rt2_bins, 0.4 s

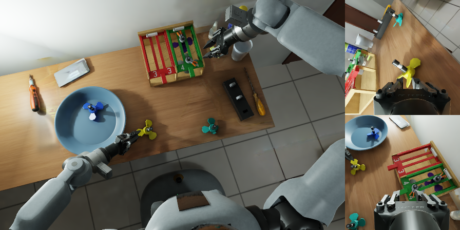R 563 -166 267, 15 48 -86, 95 -30 0, 36. L 352 142 43, 41 -75 -52, -58 22 -78, 22. Camera 160 34 1109, 22 -4 -97, -19 -98 0

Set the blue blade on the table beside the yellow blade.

0 128 128 128 128 128 128 165 117 148 137 128 128 128 199
